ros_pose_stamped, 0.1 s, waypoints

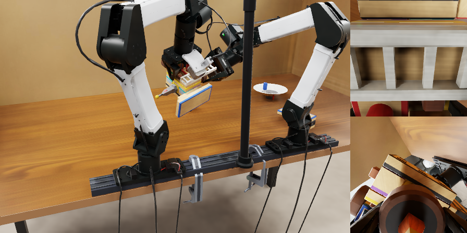R 203 8 230, -11 93 -36, -51 -36 -78, 51. L 180 95 249, 42 -5 -91, -32 92 -20, 63. Camera -722 420 517, 87 -30 -40, -33 -95 -1
right_pose: {position: {x: 0.2028, y: 0.0080, z: 0.2300}, orientation: {x: -0.802, y: 0.193, z: 0.194, w: 0.531}}
right_gripper: {position: 0.0513}
left_pose: {position: {x: 0.1804, y: 0.0947, z: 0.2492}, orientation: {x: -0.184, y: 0.959, z: -0.066, w: 0.206}}
left_gripper: {position: 0.0632}

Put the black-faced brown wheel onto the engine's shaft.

right_pose: {position: {x: 0.1883, y: 0.0151, z: 0.2280}, orientation: {x: -0.799, y: 0.179, z: 0.229, w: 0.526}}
right_gripper: {position: 0.0110}
left_pose: {position: {x: 0.1865, y: 0.0693, z: 0.2612}, orientation: {x: -0.192, y: 0.949, z: -0.135, w: 0.209}}
left_gripper: {position: 0.0227}
